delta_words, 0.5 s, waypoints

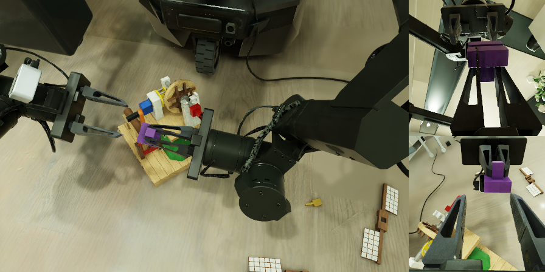R -139 361 288, 98 8 -21, -22 40 -89, 44. L -76 365 259, -97 -8 22, -23 39 -89, 13. Camera 642, 0 82 58, 100 0 0

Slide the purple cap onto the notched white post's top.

R tipaway 0 open 1 L left 2 down 24 away 47 tipnear 22 cw 27 tipright 6 close 13
